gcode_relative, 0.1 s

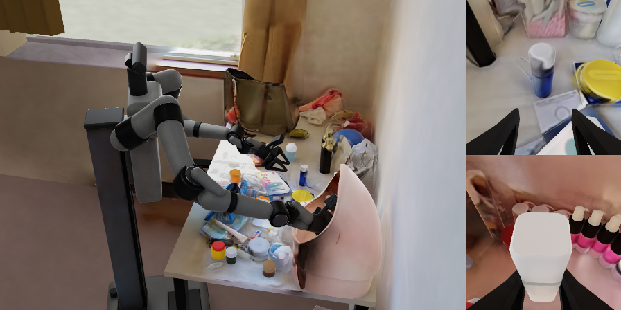R 600 -389 182, 89 11 -43, 13 -99 0, 29. L 534 108 81, 81 -35 -48, -40 -92 0, 48. Camera 97 -1530 1287, 11 82 -56, 99 -13 0

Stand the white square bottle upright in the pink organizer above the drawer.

T1 G91 G1 X1.8 Y-0.6 Z-1.5 A0.0 B0.0 C0.0 S17.8
T2 G91 G1 X1.3 Y0.0 Z-1.7 A0.1 B0.2 C0.0 S48.9
